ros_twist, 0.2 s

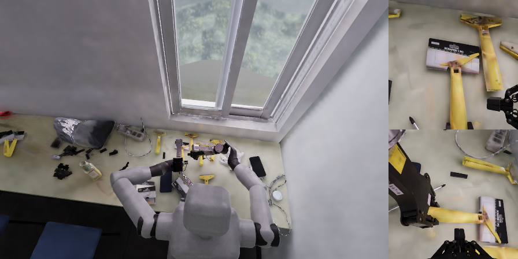R 507 117 56, 5 83 -55, 97 9 22, 0. L 459 162 25, 46 -1 -89, 11 -99 7, 28. Camera -99 48 1328, 54 3 -84, 8 -100 1

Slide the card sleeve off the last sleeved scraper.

right_twist: {linear: {x: 0.000, y: 0.000, z: 0.000}, angular: {x: 0.00, y: 0.00, z: 0.00}}
right_gripper: {position: 0.000}
left_twist: {linear: {x: 0.000, y: 0.001, z: 0.002}, angular: {x: 0.00, y: 0.01, z: 0.01}}
left_gripper: {position: 0.000}
